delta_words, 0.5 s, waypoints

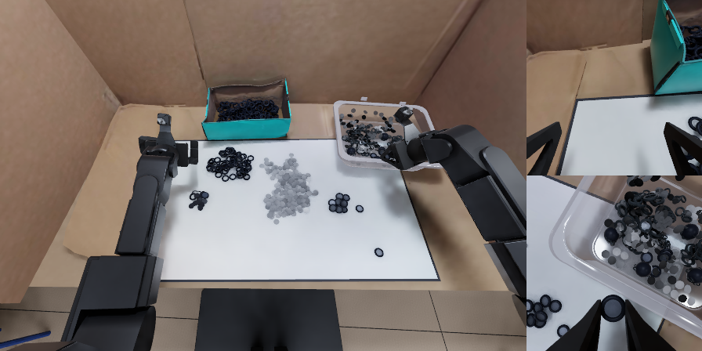R 347 482 338, -18 88 44, 92 -1 40, 22. L -258 500 395, -12 52 84, 98 17 4, 99. Base. Camera 605, 0 87 50, 100 0 0

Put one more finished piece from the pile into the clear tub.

R right 70 down 20 away 90 tipnear 4 cw 23 tipright 1 close 5 L right 0 tipaway 0 B500500500
